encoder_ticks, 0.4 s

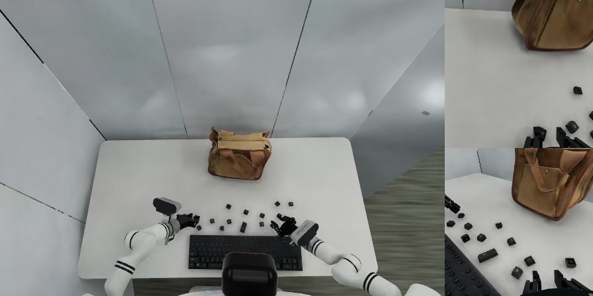R joints 6 82 -147 -89 -132 2 -188, 325 -148 44, 57 55 -61, 69 -72 -1, 27. L joints -1 -97 110 94 124 50 187, 334 188 40, 42 -41 -81, -36 -89 27, 27. Camera 67 53 1246, 43 2 -90, 2 -100 -1
2112,2982,375,1038,546,2071,-94,27,2039,950,3303,3123,3463,2617,4178,27

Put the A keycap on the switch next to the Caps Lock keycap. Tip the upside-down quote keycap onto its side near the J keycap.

2252,3028,252,1298,566,2321,41,28,1792,848,3233,3085,3664,3002,3568,29
